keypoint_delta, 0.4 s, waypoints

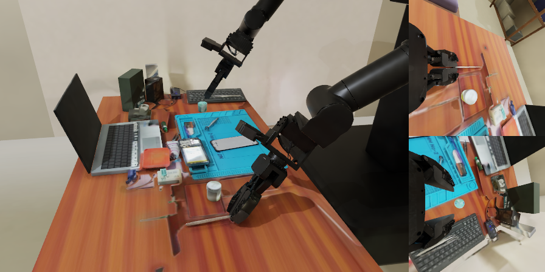R 12 479 1224, -48 87 13, 25 0 97, 69. L 69 533 576, -60 73 -32, -12 30 94, 4. Camera 555, 0 48 88, 100 1 0

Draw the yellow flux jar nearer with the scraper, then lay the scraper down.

R500500500501500505499500496 L500500501497503513500495486
